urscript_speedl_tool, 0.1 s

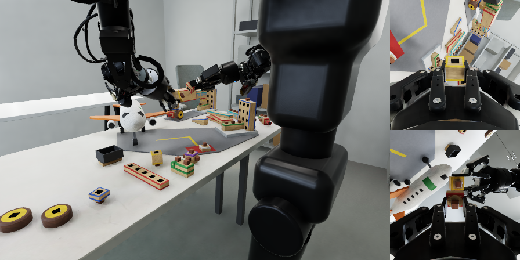R -6 74 759, -92 29 -27, 7 -55 -83, 31. L -67 109 723, 37 38 85, -31 -81 50, 32. Camera 296, 0 29 96, 100 0 0

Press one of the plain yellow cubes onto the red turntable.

speedl(in_tool([0.000, 0.000, 0.000, 0.00, 0.00, 0.00]), a=5) # right
rq_move(255) # right
speedl(in_tool([-0.018, 0.008, 0.011, -0.06, -0.03, -0.13]), a=5) # left
rq_move(255) # left
